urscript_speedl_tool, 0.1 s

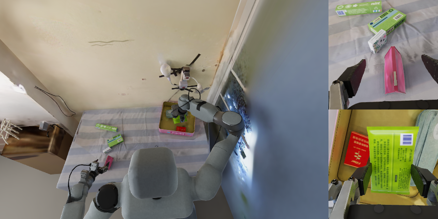R 112 1246 692, -2 99 16, -22 -16 96, 61. L -453 1256 350, 14 65 75, 98 1 -19, 82. Camera 1357, -1 85 53, 100 1 0

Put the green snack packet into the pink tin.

speedl(in_tool([-0.091, 0.020, 0.004, -0.10, -0.01, 0.16]), a=5) # right
rq_move(205) # right
speedl(in_tool([0.000, 0.000, 0.000, 0.00, 0.00, 0.00]), a=5) # left
rq_move(47) # left
